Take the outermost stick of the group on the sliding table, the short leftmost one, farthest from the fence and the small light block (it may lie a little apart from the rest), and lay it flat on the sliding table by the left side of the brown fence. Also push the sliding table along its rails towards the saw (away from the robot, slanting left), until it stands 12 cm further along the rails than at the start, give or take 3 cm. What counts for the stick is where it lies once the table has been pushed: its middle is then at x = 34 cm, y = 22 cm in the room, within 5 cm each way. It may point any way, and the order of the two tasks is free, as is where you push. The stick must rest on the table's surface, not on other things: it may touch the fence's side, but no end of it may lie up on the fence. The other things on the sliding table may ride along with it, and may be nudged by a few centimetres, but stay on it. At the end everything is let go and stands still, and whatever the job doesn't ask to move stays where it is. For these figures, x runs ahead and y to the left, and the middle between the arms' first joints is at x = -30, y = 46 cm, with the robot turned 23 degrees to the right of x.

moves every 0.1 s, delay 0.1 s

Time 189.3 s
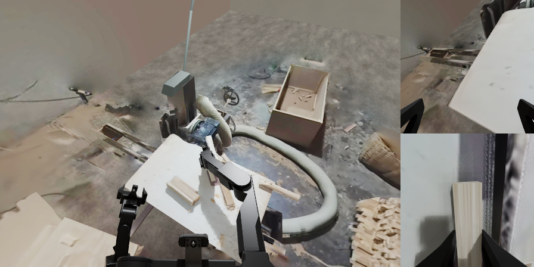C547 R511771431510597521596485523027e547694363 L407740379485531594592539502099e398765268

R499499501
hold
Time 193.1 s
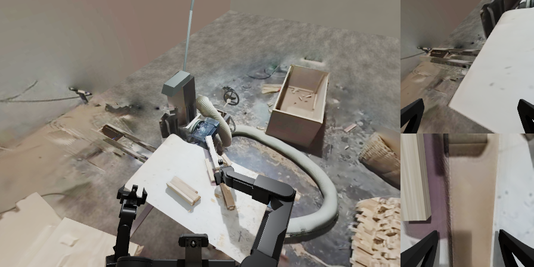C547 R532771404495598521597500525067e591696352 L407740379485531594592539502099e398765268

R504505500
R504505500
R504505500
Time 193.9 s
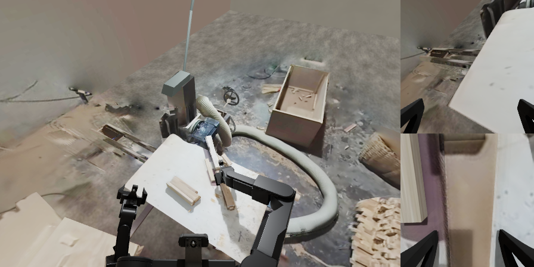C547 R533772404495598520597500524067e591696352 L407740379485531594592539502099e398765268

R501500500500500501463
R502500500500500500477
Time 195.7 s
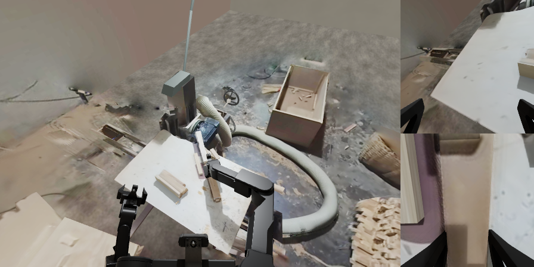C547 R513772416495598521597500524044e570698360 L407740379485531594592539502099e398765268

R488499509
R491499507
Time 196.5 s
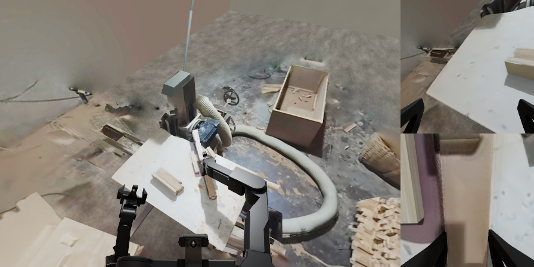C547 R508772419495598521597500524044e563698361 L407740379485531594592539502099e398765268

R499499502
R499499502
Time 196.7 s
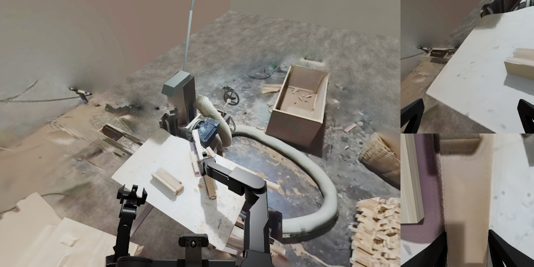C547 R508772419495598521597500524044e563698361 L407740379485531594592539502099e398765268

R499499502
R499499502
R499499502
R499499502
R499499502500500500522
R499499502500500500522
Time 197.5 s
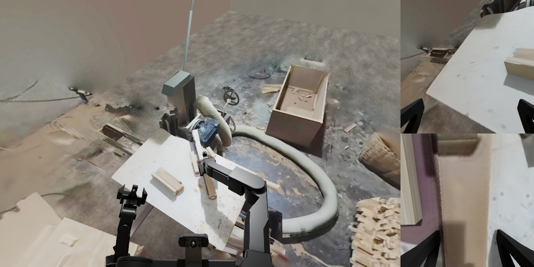C547 R508772420495598521597500524064e563698361 L407740379485531594592539502099e398765268

R497497500
R498497500
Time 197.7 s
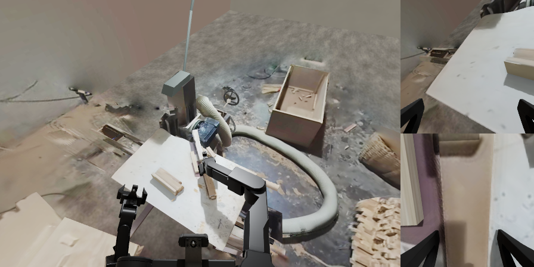C547 R507772419495598521597500524064e563698362 L407740379485531594592539502099e398765268

R500498500
R499489500500499500516
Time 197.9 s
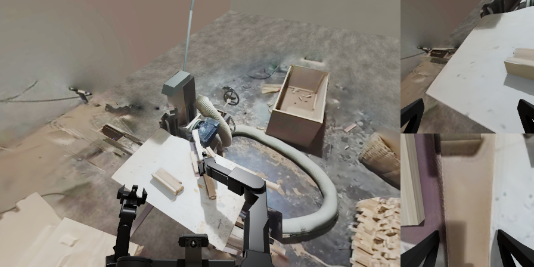C547 R507772419495598521597500524064e563698362 L407740379485531594592539502099e398765268

R499480500500499500516
R501457498501500500529
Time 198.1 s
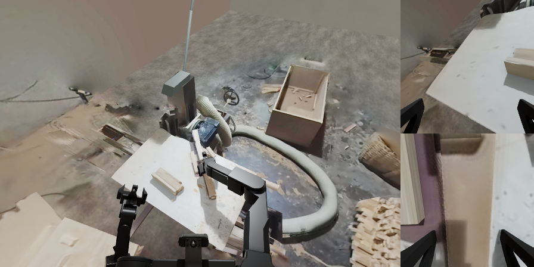C547 R507771419495598520597500523078e563697362 L407740379485531594592539502099e398765268

R500440494502499500522
R500455497503498501512
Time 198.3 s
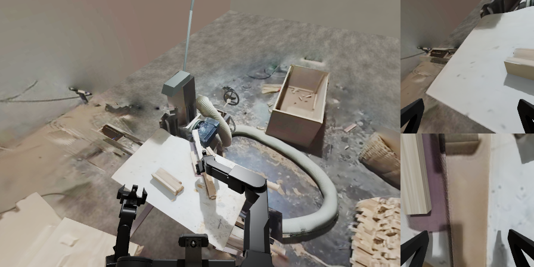C547 R507761418496598519597499523098e564691362 L407740379485531594592539502099e398765268

R500481500
R500499498
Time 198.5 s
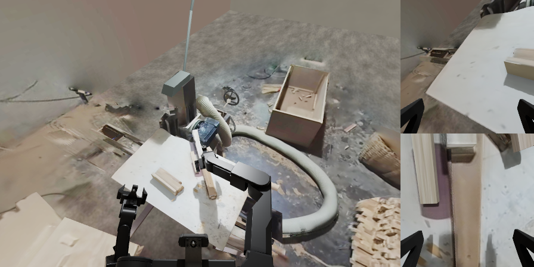C547 R507755419496597522597499524099e566688362 L407740379485531594592539502099e398765268

R500501497
R500501497
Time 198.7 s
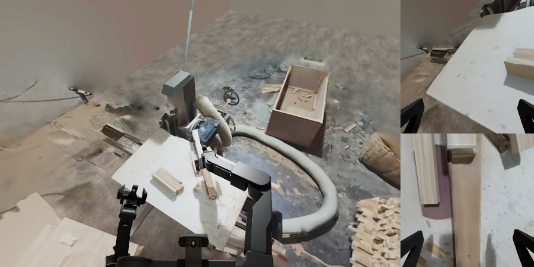C547 R507755418496597522597499524099e566688362 L407740379485531594592539502099e398765268

R500501497
R501502498
R501502498
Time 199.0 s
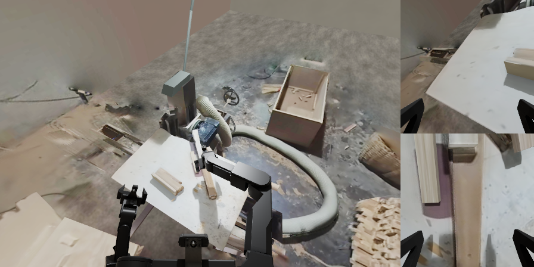C547 R507755418496597522597499524099e566688361 L407740379485531594592539502099e398765268

hold
hold
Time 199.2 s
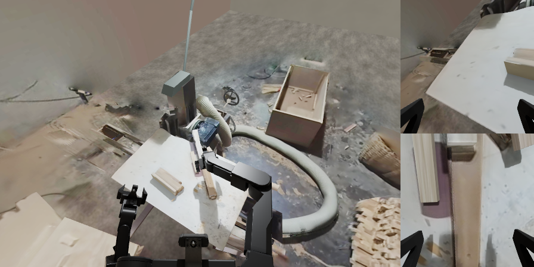C547 R508756418496598521597499524099e566688361 L407740379485531594592539502099e398765268

hold
hold
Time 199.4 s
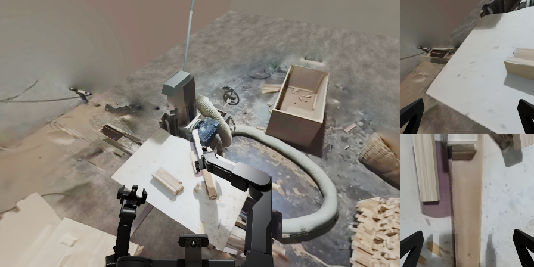C547 R508756418495598521597499524099e566688361 L407740379485531594592539502099e398765268

hold
hold
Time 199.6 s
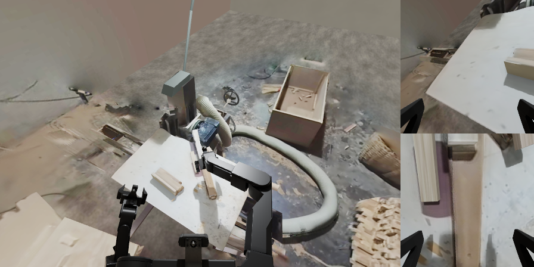C547 R508756418495598521597499524099e566688361 L407740379485531594592539502099e398765268

hold
hold
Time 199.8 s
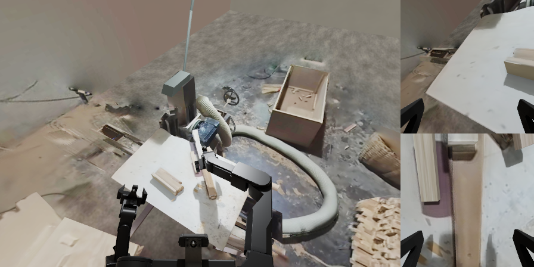C547 R507756418495598521597499524099e566688361 L407740379485531594592539502099e398765268

hold
hold
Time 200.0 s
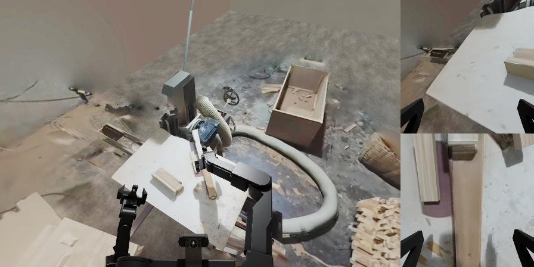C547 R507756418495598521597499524099e566688361 L407740379485531594592539502099e398765268

hold
hold
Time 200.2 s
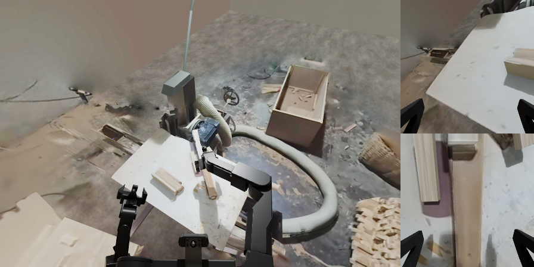C547 R507756418495598521597499524099e566688361 L407740379485531594592539502099e398765268

hold
hold
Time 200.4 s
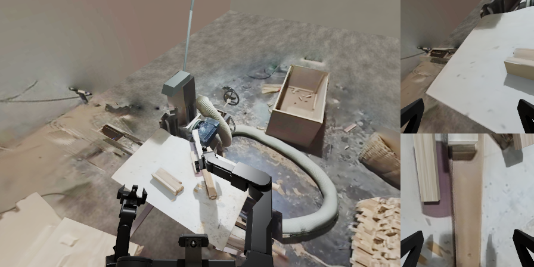C547 R507756418495598521597499524099e566688361 L407740379485531594592539502099e398765268

done
